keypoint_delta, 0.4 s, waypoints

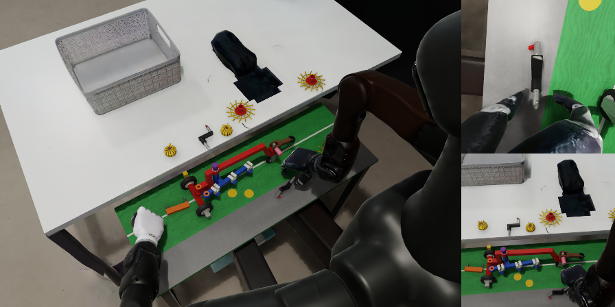R 191 969 534, -7 100 -6, -67 0 74, 36, tips 1 85 169, -1 138 184, -14 93 121, -32 100 124, -51 106 119. L -250 994 369, -45 89 13, 29 1 96, 28, tips -4 98 163, -4 149 168, 12 111 112, 28 109 113, 48 110 110. Camera 882, 0 84 55, 100 0 0

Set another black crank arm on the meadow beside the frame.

R500500500504500496496500504t500501500i500499500 L495511503501499506497499495t500500500i500500500m500500500r500500500l500500500
